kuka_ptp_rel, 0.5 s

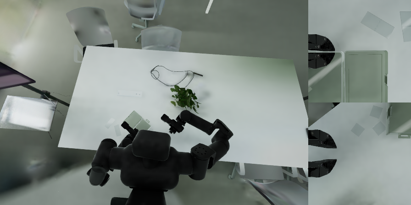R joints -41 -48 68 -119 -126 80 -76, 215 -160 172, 0 0 -100, 82 -58 0, 27. L joints 31 21 -24 -122 79 4 80, 172 181 64, 12 16 -98, 80 -60 0, 2. Camera 67 -8 1360, 31 2 -95, 7 -100 0

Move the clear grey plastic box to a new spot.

R: GRIP(25.7)
L: PTP_REL {A1 -19.30, A2 0.71, A3 -6.71, A4 9.37, A5 5.98, A6 18.23, A7 1.50}
L: GRIP(0.0)
